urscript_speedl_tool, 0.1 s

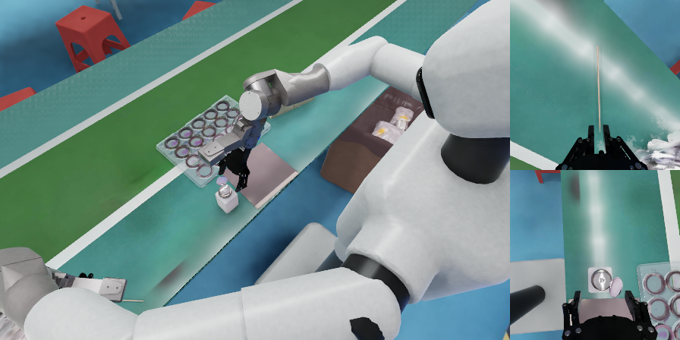R -70 683 395, -32 91 -28, -68 -1 74, 69. L -423 776 98, 0 100 0, -4 0 -100, 14. Camera 821, 0 85 53, 100 0 0

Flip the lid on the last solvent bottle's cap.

speedl(in_tool([0.020, -0.059, 0.010, 0.03, 0.02, 0.05]), a=5) # right
rq_move(2) # right
speedl(in_tool([0.000, 0.000, 0.000, 0.00, 0.00, 0.00]), a=5) # left
rq_move(204) # left
